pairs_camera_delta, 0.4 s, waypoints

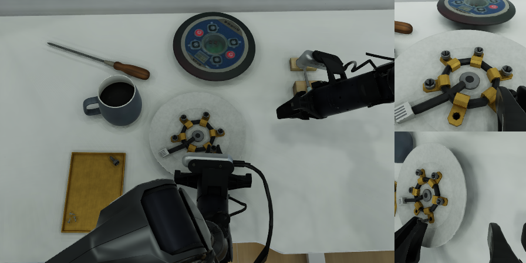R 184 -41 870, -66 19 73, 74 -4 67, 26. L 32 40 857, 4 -69 73, 100 5 -2, 12. Camera 863, 2 -41 -91

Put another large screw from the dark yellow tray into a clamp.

R: position x=+0 y=+0 z=+0 rotation rx=+0.1 ry=+0.0 rz=+0.0 grip=+1 | L: position x=-2 y=+2 z=+7 rotation rx=-0.1 ry=+0.2 rz=+0.0 grip=-12
